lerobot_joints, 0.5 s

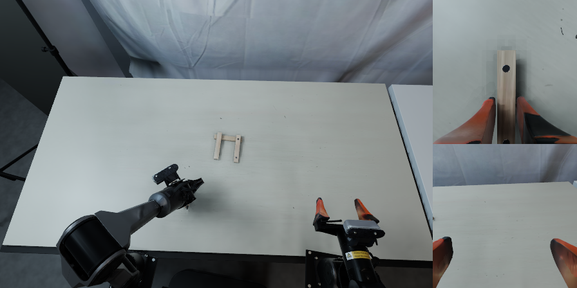R joints -1 2 -2 1 24 3, 174 -301 176, 95 -2 -30, -4 -100 -6, 99. L joints -34 97 -40 23 38 -93, 229 172 30, 22 17 -96, 56 -83 -2, 18. Camera 41 36 872, 41 1 -91, 2 -100 -1
{"right_j1.pos": -0.9, "right_j2.pos": 1.5, "right_j3.pos": -1.6, "right_j4.pos": 1.5, "right_j5.pos": 23.6, "right_j6.pos": 3.3, "right_grip.pos": 100, "left_j1.pos": -33.9, "left_j2.pos": 97.0, "left_j3.pos": -39.9, "left_j4.pos": 22.6, "left_j5.pos": 37.5, "left_j6.pos": -93.4, "left_grip.pos": 18}

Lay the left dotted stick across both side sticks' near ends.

{"right_j1.pos": -0.9, "right_j2.pos": 1.5, "right_j3.pos": -1.6, "right_j4.pos": 1.5, "right_j5.pos": 23.6, "right_j6.pos": 3.3, "right_grip.pos": 100, "left_j1.pos": -31.1, "left_j2.pos": 89.3, "left_j3.pos": -43.2, "left_j4.pos": 15.4, "left_j5.pos": 40.4, "left_j6.pos": -60.5, "left_grip.pos": 0}
